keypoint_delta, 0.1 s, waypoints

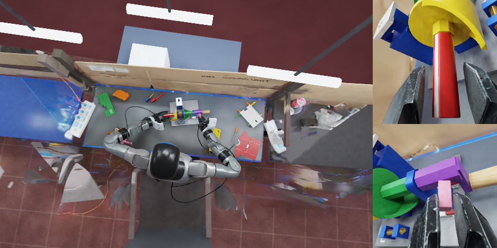R 86 1192 222, -35 39 85, 85 51 12, 11. L -112 1198 238, 83 34 44, 8 71 -70, 33. Camera 1270, 0 99 15, 100 0 0

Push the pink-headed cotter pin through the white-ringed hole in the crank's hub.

R499500500511505502492493499 L487495494499503500498496505
